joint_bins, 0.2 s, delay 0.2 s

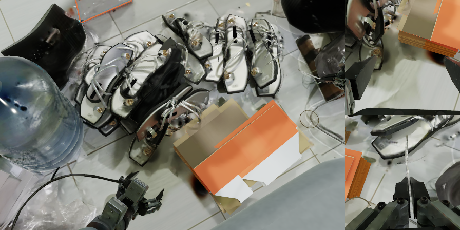R joints -45 2 -52 68 74 20 -32, 302 -603 176, 52 27 -81, 45 -89 0, 4. L joints 94 -88 -34 -123 38 18 73, 270 48 236, 33 -64 -70, -89 -46 0, 85. Camera 121 60 1191, 29 -16 -94, -48 -88 0

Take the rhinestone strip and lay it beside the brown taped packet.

124 162 128 84 132 137 117 0 128 128 128 128 128 128 128 216
